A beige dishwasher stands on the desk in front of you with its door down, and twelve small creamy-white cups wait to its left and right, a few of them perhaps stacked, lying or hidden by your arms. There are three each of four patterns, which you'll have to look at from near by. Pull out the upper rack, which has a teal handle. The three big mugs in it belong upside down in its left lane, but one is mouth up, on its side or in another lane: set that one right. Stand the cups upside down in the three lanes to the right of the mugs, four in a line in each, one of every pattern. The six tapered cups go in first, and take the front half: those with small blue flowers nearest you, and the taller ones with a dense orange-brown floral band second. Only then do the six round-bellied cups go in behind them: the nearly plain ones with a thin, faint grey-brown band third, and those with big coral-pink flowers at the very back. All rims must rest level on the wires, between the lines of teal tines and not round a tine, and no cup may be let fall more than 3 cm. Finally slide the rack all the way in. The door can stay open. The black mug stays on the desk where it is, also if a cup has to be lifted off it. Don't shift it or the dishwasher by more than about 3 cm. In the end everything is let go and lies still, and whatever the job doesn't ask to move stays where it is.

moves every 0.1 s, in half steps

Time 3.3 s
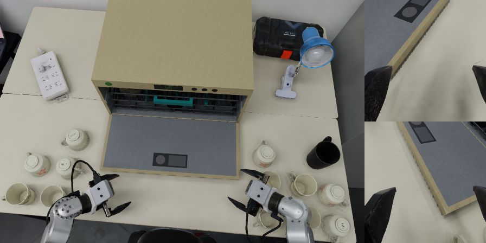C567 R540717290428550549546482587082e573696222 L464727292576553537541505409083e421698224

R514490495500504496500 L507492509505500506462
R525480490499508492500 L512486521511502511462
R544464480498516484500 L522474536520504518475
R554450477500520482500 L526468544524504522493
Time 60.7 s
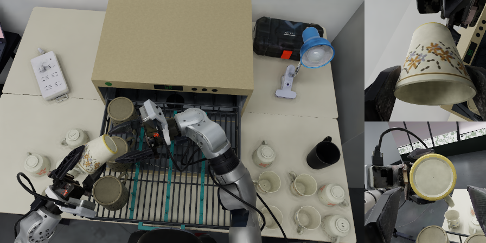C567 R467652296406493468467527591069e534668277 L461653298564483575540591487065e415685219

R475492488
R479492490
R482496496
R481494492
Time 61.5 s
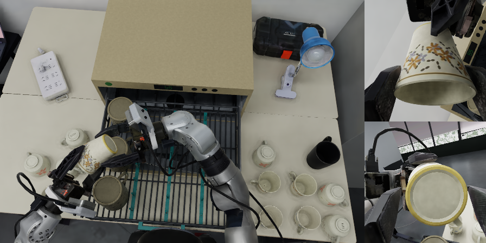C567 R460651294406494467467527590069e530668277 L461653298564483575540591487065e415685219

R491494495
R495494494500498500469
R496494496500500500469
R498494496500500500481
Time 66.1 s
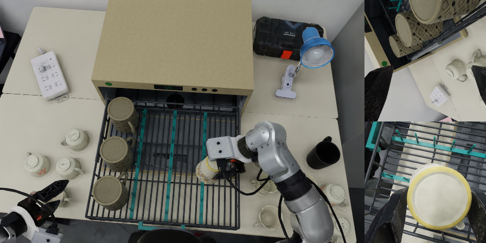C567 R523685294444581487483504598054e567656260 L434688282544567559450573454081e415678214

R539540492510500475490 L474546498487500529500e498482498
R535540493510500475490 L470552499485502536500e496480500
R534532495512500477490 L464562499484502542500
R526524500510500481490 L462564502484502542500
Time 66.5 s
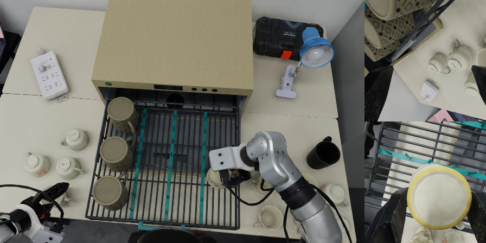C567 R528691291456589490481502598054e569654256 L427697281529580553435557449081e414676215

R514510503505502489490 L462566500482500542500
R509504505504504496490e499486494 L460568500482500544500
R505500508e498484496 L460568500482500544500
R502502504 L458568500482500544500
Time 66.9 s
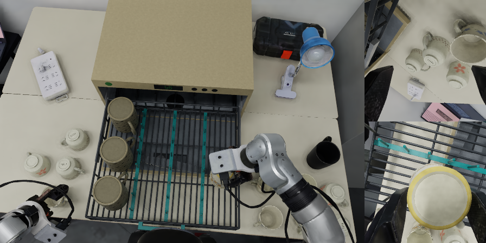C567 R530692291460591493480499598054e569652255 L419709281507589544424534444081e414677217

R502506502 L460566500482500542500
R503500506 L464556499483500536500
R501498506 L470546499487500529500
R500498504 L482528500492500517500
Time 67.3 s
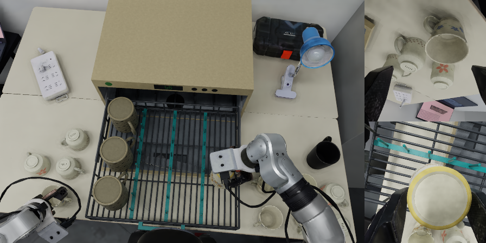C567 R530692292459591492482500598054e569652255 L412718281489592537419513443081e414679219

L486522499493500515500
L486520499493500513500
Re496486498 L486520501493500515500
Re496484498 L486516501495500513500
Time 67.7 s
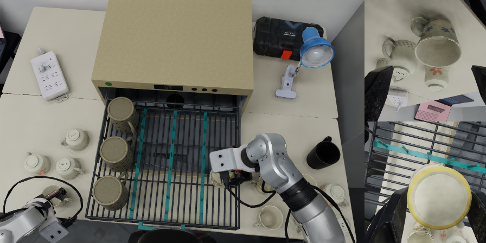C567 R530692292459591493482499598054e569652255 L410721281482593533419505442081e413679220

L488514501495500513500
R502506498 L494508501497500508500
L494510503497500508500
L492510503497500508500
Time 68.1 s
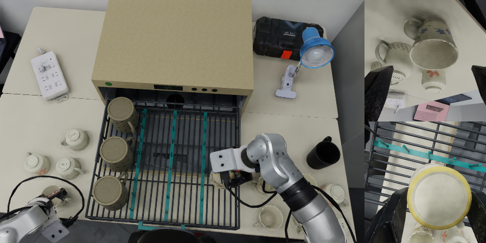C567 R530692292459591492482500598054e569651255 L408723281478592531419500442081e413680221

L490510503497502510500
L494506501499502506500
hold
hold
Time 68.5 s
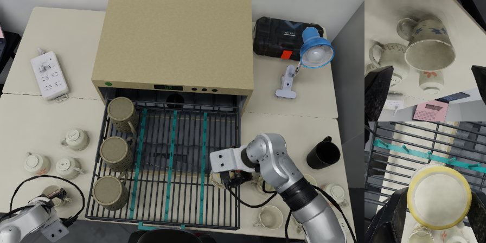C567 R530692292459591492482500598054e569651255 L407724281475592530419497442081e413680222

hold
hold
R500516502 L501514506
R502534502 L499528512
R502550502 L493542515
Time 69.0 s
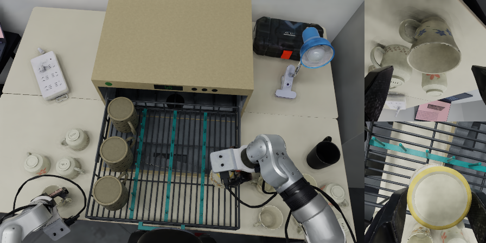C567 R530695292458590493483500599054e569652255 L407727283475592531418497443081e413681222

R500550498 L489542511
R500544500 L489538507
R500530498 L492526505
R500526498 L492520505
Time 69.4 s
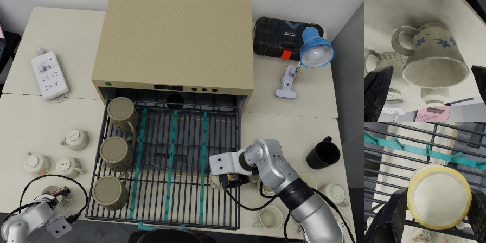C567 R530701292458590493483500599054e570654256 L406733284475592530418497443081e414684224

R500524498 L495516507
R502526498 L495516507
R500522498 L494516505
R500516498 L494512503
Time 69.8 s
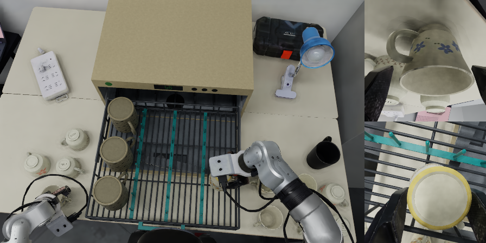C567 R530705292458590493483500599054e570655256 L406735285475592530418497443081e414685225

R500516498 L494510505
R500518498 L496510504
R500518496 L496510504
R502512498 L496508502
